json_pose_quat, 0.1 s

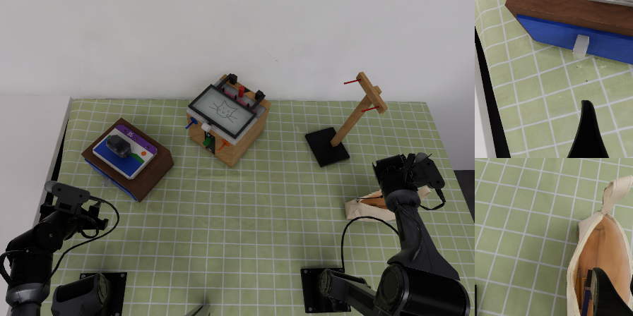R 228 -493 162, 9 -58 -81, -99 -16 1, 22. L 207 320 140, 66 -5 -75, -25 -96 -15, 37. Camera -9 4 851, 44 -8 -90, -2 -100 7
{"right": {"position": [0.228, -0.493, 0.162], "rotation": [0.204, 0.724, -0.616, 0.235], "gripper": 0.022}, "left": {"position": [0.207, 0.320, 0.140], "rotation": [0.027, -0.924, 0.146, -0.353], "gripper": 0.037}}

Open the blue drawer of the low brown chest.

{"right": {"position": [0.226, -0.492, 0.175], "rotation": [0.203, 0.723, -0.618, 0.232], "gripper": 0.024}, "left": {"position": [0.235, 0.334, 0.128], "rotation": [-0.027, -0.933, 0.233, -0.273], "gripper": 0.036}}
